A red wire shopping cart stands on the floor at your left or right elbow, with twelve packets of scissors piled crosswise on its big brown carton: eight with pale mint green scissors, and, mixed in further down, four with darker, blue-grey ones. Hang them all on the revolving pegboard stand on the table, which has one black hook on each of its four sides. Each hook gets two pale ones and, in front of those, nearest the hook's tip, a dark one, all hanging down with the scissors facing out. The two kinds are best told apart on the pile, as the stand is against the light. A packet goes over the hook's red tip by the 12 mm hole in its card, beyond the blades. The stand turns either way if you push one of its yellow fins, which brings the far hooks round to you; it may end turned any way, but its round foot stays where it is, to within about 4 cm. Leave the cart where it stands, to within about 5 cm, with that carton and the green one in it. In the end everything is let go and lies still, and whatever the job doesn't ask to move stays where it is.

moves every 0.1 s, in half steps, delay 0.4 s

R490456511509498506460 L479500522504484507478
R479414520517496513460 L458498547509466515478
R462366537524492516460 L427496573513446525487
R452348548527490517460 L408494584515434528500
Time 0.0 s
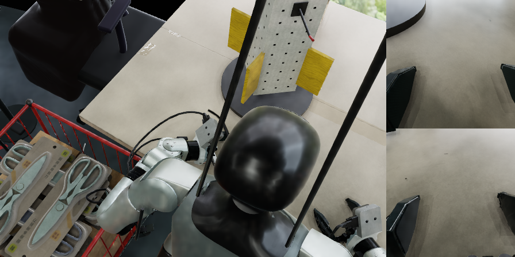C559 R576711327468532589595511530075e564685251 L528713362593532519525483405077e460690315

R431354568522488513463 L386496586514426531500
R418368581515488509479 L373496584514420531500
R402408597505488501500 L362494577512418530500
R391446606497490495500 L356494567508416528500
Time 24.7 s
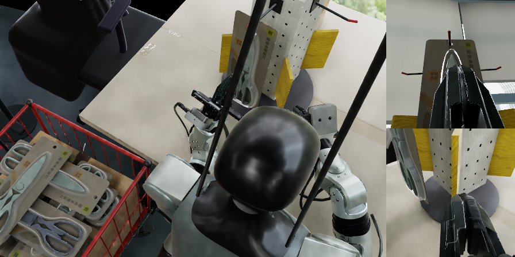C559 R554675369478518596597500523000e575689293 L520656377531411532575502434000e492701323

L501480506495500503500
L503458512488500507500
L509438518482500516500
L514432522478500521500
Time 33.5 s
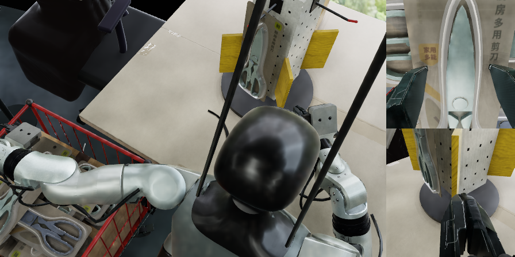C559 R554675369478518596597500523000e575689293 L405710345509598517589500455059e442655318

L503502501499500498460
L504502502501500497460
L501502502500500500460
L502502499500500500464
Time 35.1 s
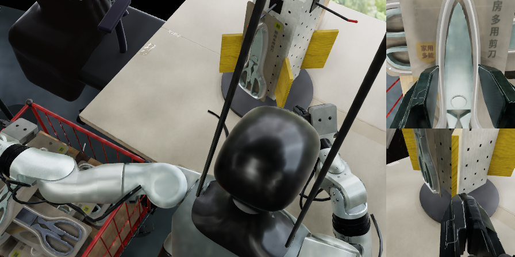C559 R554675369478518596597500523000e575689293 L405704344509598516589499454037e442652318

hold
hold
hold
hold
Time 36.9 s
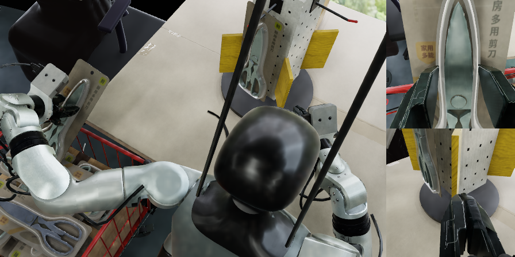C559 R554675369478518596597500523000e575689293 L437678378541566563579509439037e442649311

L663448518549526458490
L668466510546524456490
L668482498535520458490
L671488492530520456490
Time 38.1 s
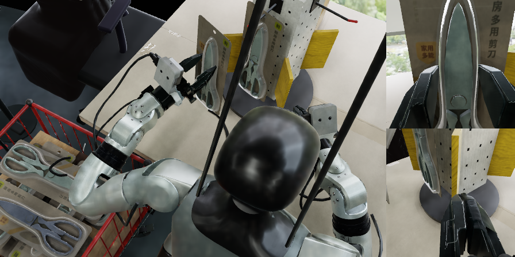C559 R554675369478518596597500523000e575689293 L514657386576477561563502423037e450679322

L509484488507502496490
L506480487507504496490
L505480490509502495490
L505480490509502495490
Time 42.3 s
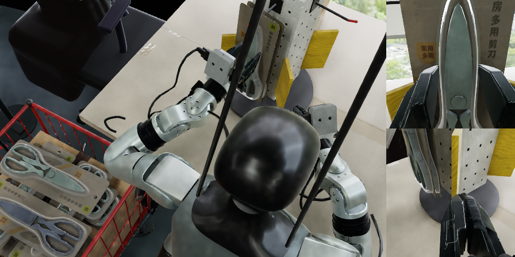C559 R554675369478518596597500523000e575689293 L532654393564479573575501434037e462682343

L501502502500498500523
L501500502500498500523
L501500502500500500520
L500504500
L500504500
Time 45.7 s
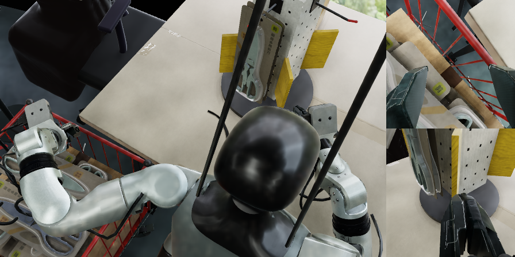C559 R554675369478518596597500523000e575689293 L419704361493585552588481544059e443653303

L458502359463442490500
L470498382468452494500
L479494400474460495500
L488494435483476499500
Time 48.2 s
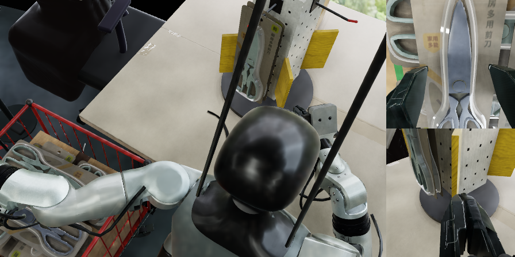C559 R554675369478518596597500523000e575689293 L402708322485598509545499589059e443648307

L497512499
L498514497
L500516500
L498518497
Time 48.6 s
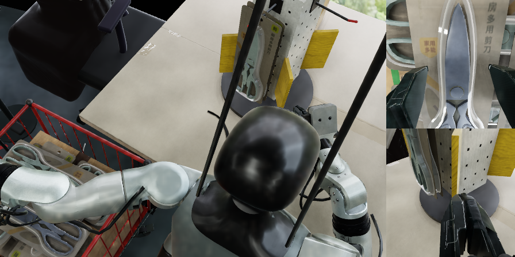C559 R554675369478518596597500523000e575689293 L401709323485598509543498590059e442649308

L499516498
L500516496
L499514498
L501516497
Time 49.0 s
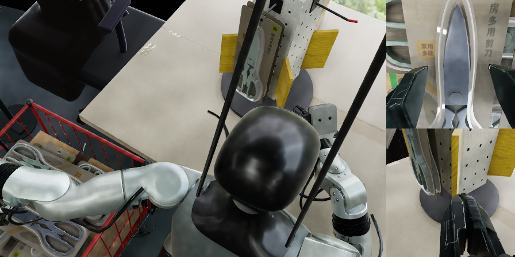C559 R554675369478518596597500523000e575689293 L401711323485598509543498590059e442651309

L500500500500500500500
L500500500
L502500499
hold
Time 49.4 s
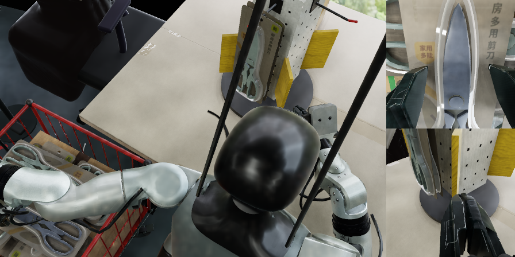C559 R554675369478518596597500523000e575689293 L401713323485598508543499590059e442651309

L502502499497500499460
L502502499497500499460
L503502501499500498460
L503502501499500498464
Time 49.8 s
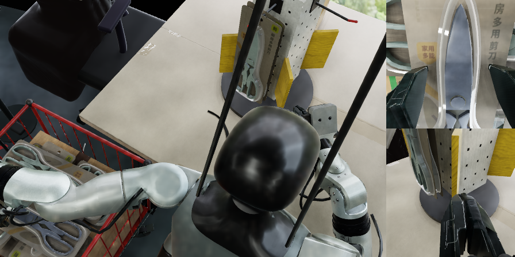C559 R554675369478518596597500523000e575689293 L401712322484598508543500590052e442651309

L503502501499500498464
L503502501500500500464
L501478502
L500452500
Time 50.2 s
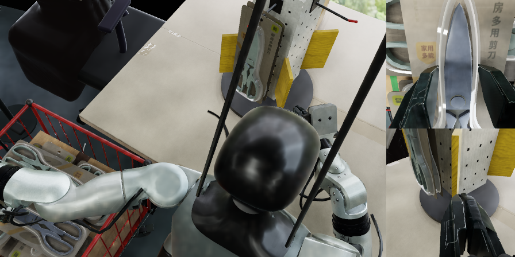C559 R554675369478518596597500523000e575689293 L401712322484598508542500591037e442651309

L498456501
L500478512
L502496511
L498496504
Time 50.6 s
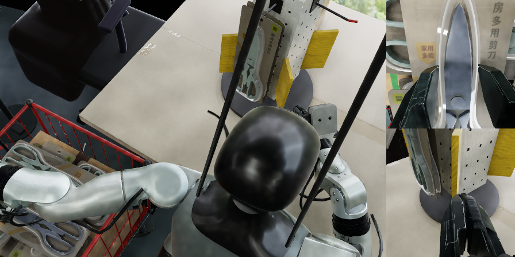C559 R554675369478518596597500523000e575689293 L401710321484599505542502591037e442650309

L499496503
L498496501
L497496502
hold
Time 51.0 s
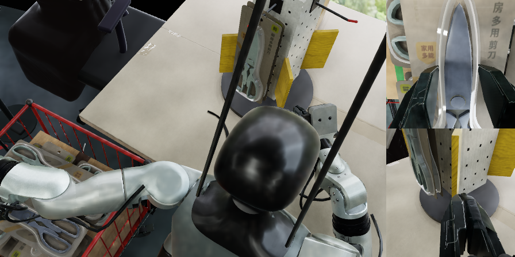C559 R554675369478518596597500523000e575689293 L401707322485599507542500591037e442648309

hold
hold
hold
hold
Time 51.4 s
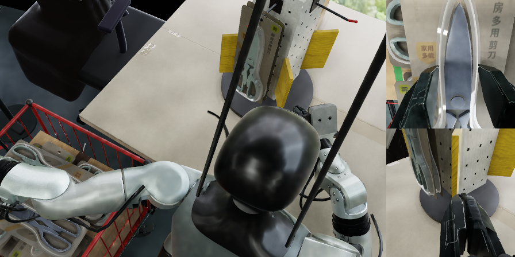C559 R554675369478518596597500523000e575689293 L401707323485599508542499591037e442648309

L502490527507512503490
L503480552515522505490
L510464593526536508490
L517454621536544509490
L531438643543554513490
L543428654550560516490
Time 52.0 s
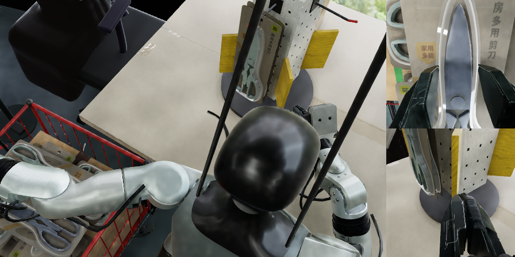C559 R554675369478518596597500523000e575689293 L401705325483598510547499588037e443647309

L557418655553560517490
L564410651554560519490
L575404642555556521490
L582400635556556522490e497522499
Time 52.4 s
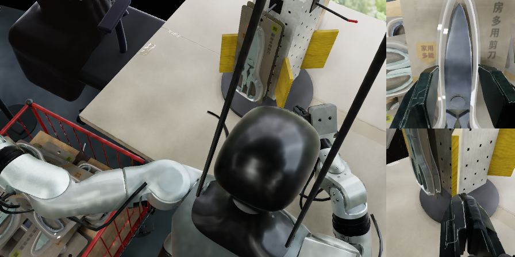C559 R554675369478518596597500523000e575689293 L404697345483592534570487570037e443644308

L595396625557554521490e494532501
L599394613556552522490
L612396598556550522490
L623400594559550520490
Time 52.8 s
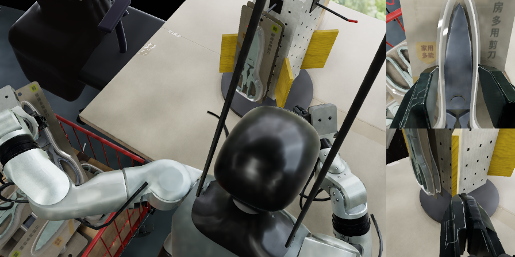C559 R554675369478518596597500523000e575689293 L418682372493574567592479533037e443644307

L641414581560548515490
L651428572560548510490
L662450551556546503490
L667460539554544500490
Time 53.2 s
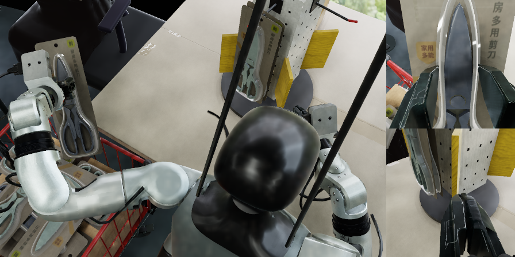C559 R554675369478518596597500523000e575689293 L434669387506554584599484503037e442649309

L671466520552542497490
L670470506550538493490
L671470485547538488490e518566538
L672468470546538486490
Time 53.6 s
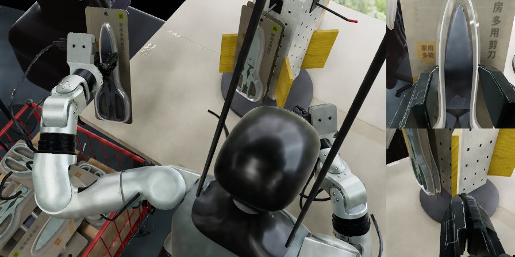C559 R554675369478518596597500523000e575689293 L461661398530527592595490472037e443659313

L666470450542538484490
L663470438539538483490
L644468429533534482490
L630466425530532484490
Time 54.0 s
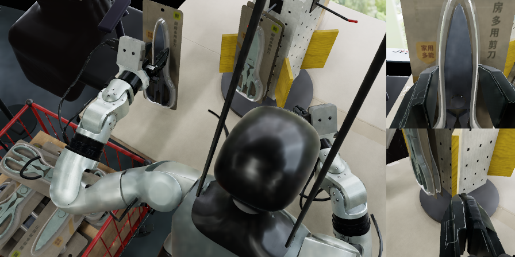C559 R554675369478518596597500523000e575689293 L489659398550502587586494450037e445669320

L598470433524526485490
L578472440520522487490
L543476462514512492490
L523474476513508494490
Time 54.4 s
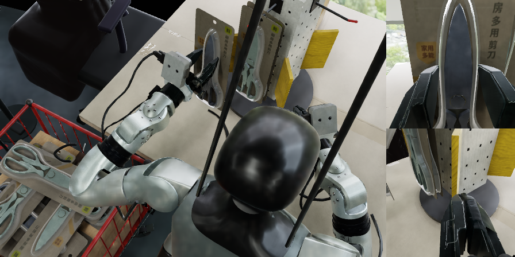C559 R554675369478518596597500523000e575689293 L515656389565484574575497434037e450677326

L509474488510504494490
L505472490510502494490
L505472490510502494490
L504472491510502494490
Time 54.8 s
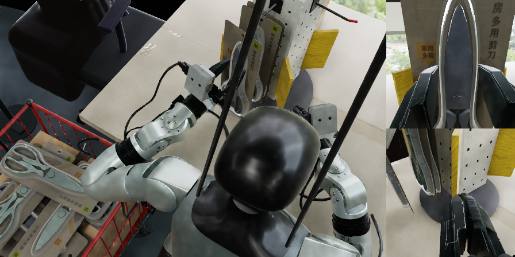C559 R554675369478518596597500523000e575689293 L524656383570479568569497428037e453680329

L504478491509502495490
L501486495
L501492497
hold
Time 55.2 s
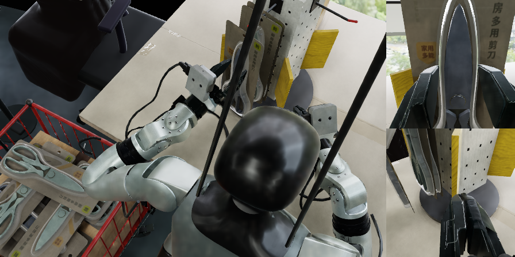C559 R554675369478518596597500523000e575689293 L524654382571476567568498427037e453681330

hold
hold
hold
L500498504
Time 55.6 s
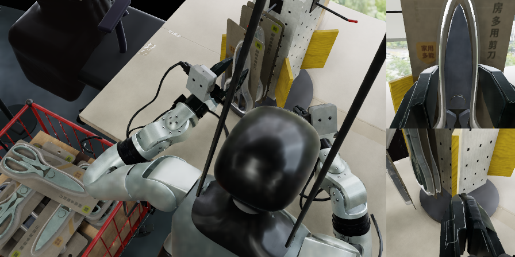C559 R554675369478518596597500523000e575689293 L525653382571474566568499427037e454681330

L502496511
L500496512
L502502515
L503506517
L504506514e496486512
L507510515e496484512
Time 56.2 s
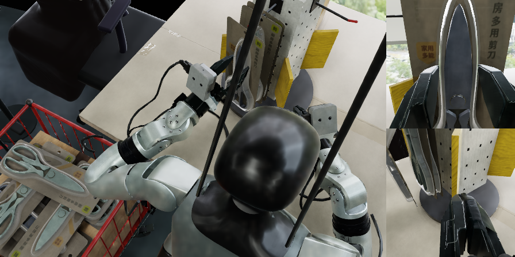C559 R554675369478518596597500523000e575689293 L525651382570472566568500427037e454681331

L507508515
L504510514
L506510513
L507510515
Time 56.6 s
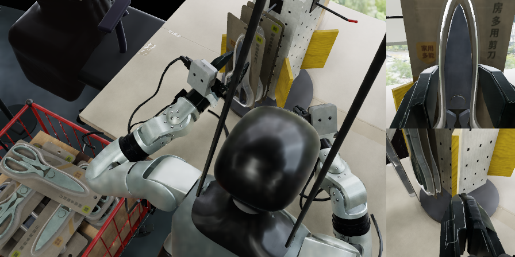C559 R554675369478518596597500523000e575689293 L526651385571473565568501427037e455680333

L506508513
L506510513496498505490
L507510512494494506490
L506510510494494506490
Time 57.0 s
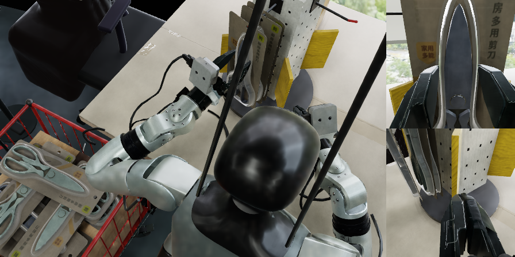C559 R554675369478518596597500523000e575689293 L526652386570473566568499427037e455679335

L506514510493492507490
L509514511490490511490e499480522
L510510508492494510490e499478522
L509510506491494508490
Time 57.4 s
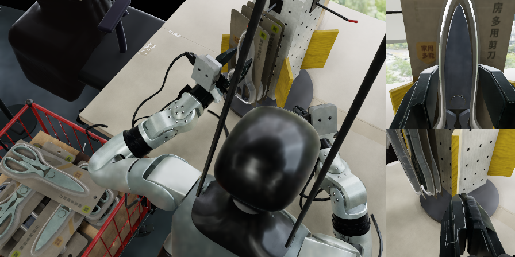C559 R554675369478518596597500523000e575689293 L527653388569475568570500429037e456679337

L507508507490492506490
L506506506493494507490
L504508502496496505490
L501508502
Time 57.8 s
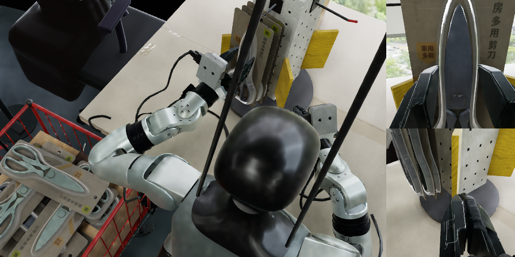C559 R554675369478518596597500523000e575689293 L528654390567480572573500432037e456677340

L501504502
hold
hold
hold
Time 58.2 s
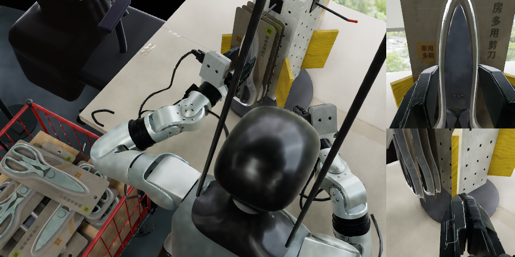C559 R554675369478518596597500523000e575689293 L529655390565484574575499434037e457676342

R531496505501478502500 L501500502498500501523
R562490509501458502500 L501502502498500501523
R566488528501460502500 L485502483498500501520
R540484543504470502500 L469506468
R508492556503484501500 L454512463504502507500
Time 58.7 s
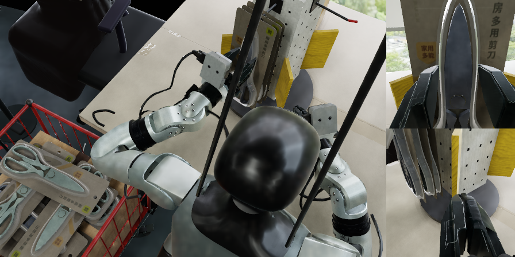C559 R554675369473519594596500528000e578687293 L529655390565484574575500434038e457676341

R494504560 L448514468509504511500
R483506557 L430548493516506530500
R482506551 L419572510522508548500e465476411
R480504529500504500500 L400590512522510564500e470466413
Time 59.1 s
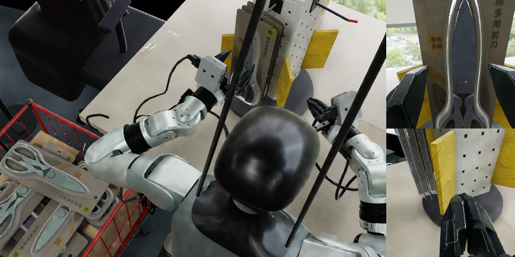C559 R561673376454518587588501547000e584681296 L523659386565488575576501435059e452675333

R477500509500506500500 L392592500521514569500
R465496496502508499500 L379582482516516572500
R452496490502508499500 L375574471514518576500
R429496492502512499500 L369564458508520579500
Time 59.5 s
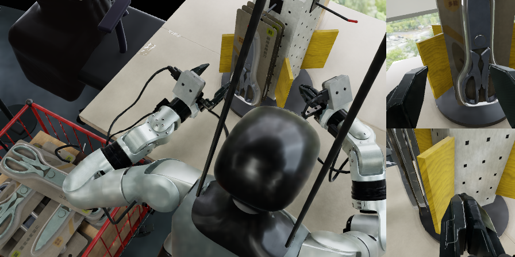C559 R557674383454518587588501547000e581680302 L508673386570502571568527432059e446671318

R414496497500514500500 L364554454504522580500
R396496510500514500500 L362544446497522579500
R397496519499514498500 L357538442491520578500
R407498536500512496500 L355532436486520577500
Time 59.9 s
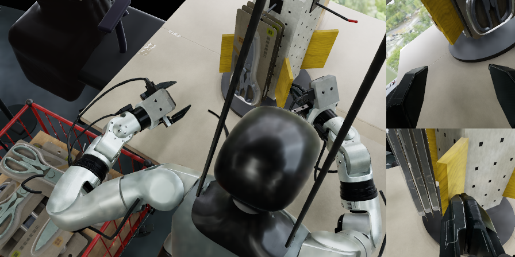C559 R552674383461518590592500540000e576682304 L489685382572526565545554429059e444664308

R419502547500510496500 L355530431481520577500
R440506551500508496500 L358536425475520574500
R454506547500508496500 L360540421468520571500
R482504478501506497500 L362542416461516566500
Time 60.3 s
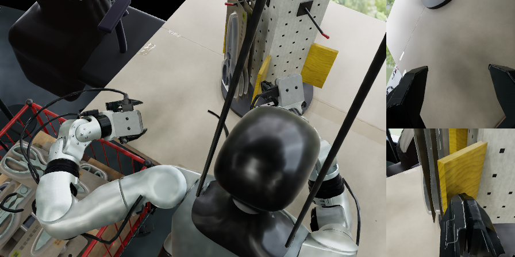C559 R533673386467518593594501533000e566685311 L465694372560560553506563422059e443657304

R498504412 L363542410457516564500
R543510366509486488500 L377532413456512555500
R575518363515470475500 L391524417456510548500
R623518402512470474500 L413512431462506537500
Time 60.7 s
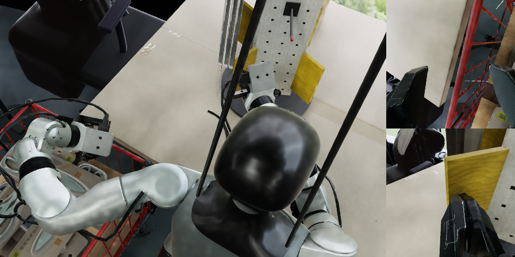C559 R524674392472519594596501528000e560684313 L442701359534588533470543415059e443653305

R628496441510472489500 L431506441468502529500
R649470510507480507500 L458500462480500517500
R662464554502484515500 L478498479491498508500
R660458571497484523500 L489496490
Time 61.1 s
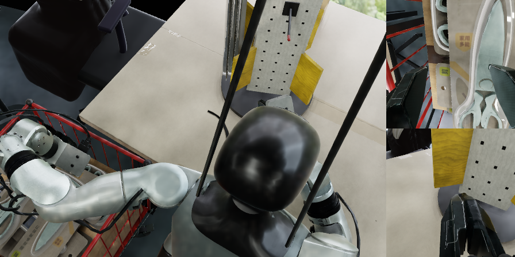C559 R540682371467523592592487536000e572688300 L424706346508599508454511412059e442651310

R659464560493486523500 L493496493
R599476554494490518500 L493496493
R545490555496496512500 L494496494
R491500555 L494496494
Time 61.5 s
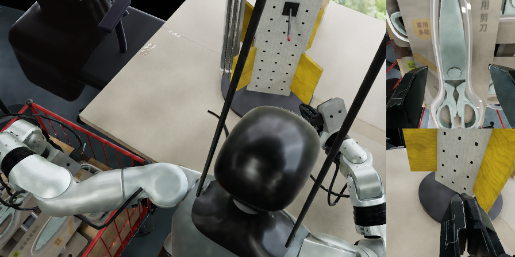C559 R568676377452519586587493550000e585678295 L419707342502600500452501412059e442651312

R470504554 L498498497
R468500540
R470498528
R473494502501506497500
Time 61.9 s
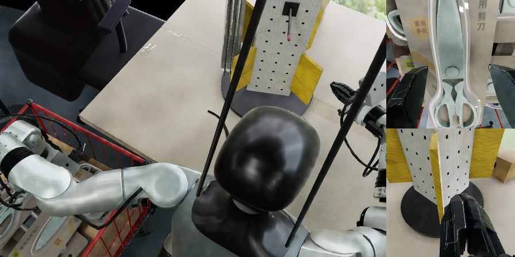C559 R575674386447517583585501553000e586672304 L418706341501600500453500412059e442651312

R467492485501506497500
R449486466503508498500
R432484457504508500500
R411480458505510501500
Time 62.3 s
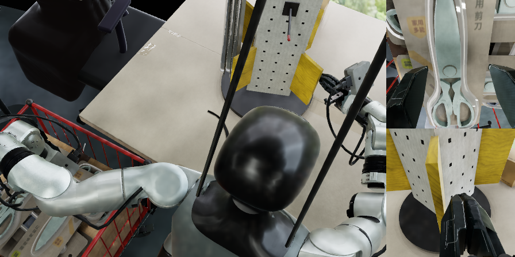C559 R569676391449519584585502552000e583672308 L418706341501600500453500411059e442651311

R404478465504512500500e462546495
R415480477504510500500e459536509
R438482486504508500500
R490490469503506498500
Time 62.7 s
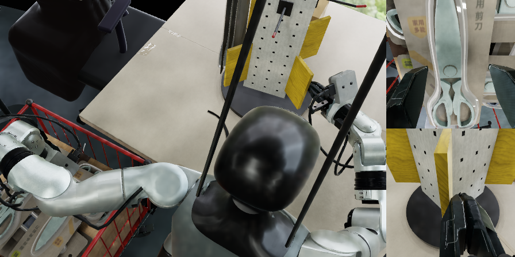C559 R560677385456520587589500545000e581678304 L418706341501600500454500411059e442651311

R519498444 Le501488502
R533494431 Le501488502
R530486435
R515486460
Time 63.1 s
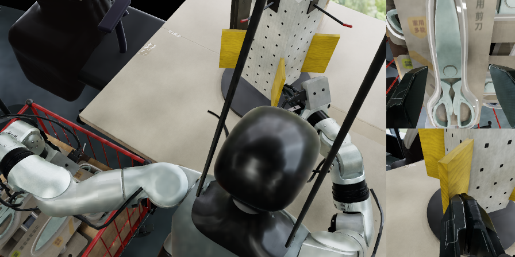C559 R548675381460518590591501541000e577684302 L418706341501600500454500411059e442651311

R507488481
R500492496
R501496497
hold
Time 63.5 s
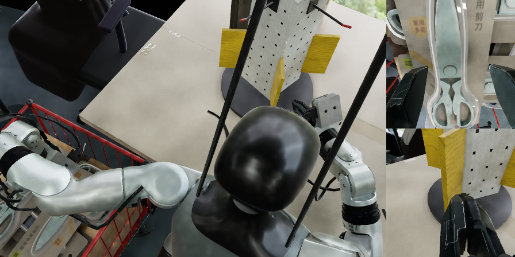C559 R554675371461519590592500540000e579686295 L419706341501600500454501411059e442649311

hold
hold
hold
hold
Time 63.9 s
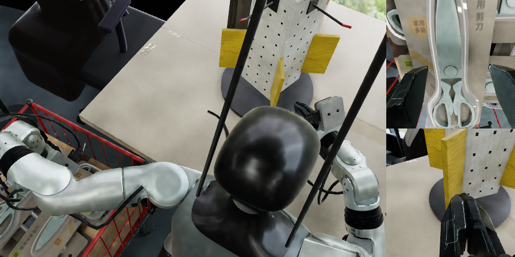C559 R554674370460518590591500541000e580686294 L419706341501600500454501411059e442649312

hold
hold
hold
hold
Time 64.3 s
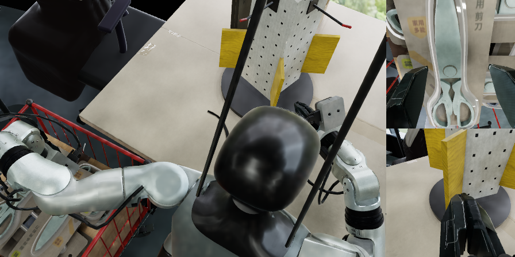C559 R554674370460518590591500541000e580686293 L418706341501600500454500411059e442649312

hold
hold
hold
hold
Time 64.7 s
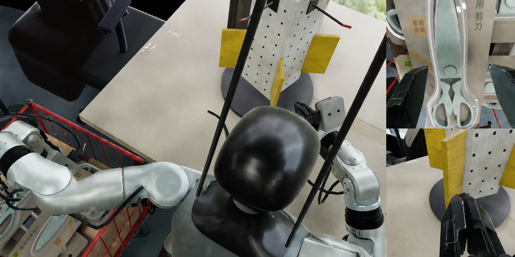C559 R554674370460518590591500541000e580686293 L418706341501600500454500411059e442649312

hold
L504502502500498500500
L509506506500496500500
L510506508
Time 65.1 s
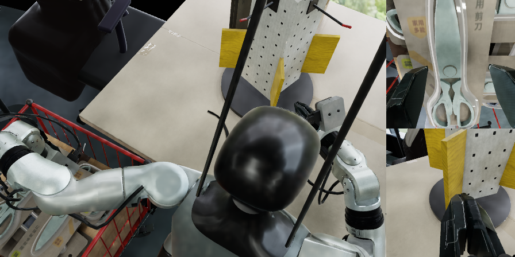C559 R554674370460518590591500541000e580686293 L418706341501600500454500411059e442649311

L509508506502494499500
L507512503502492499500
L505510504501494497500
L505510504
L505512504502498499500
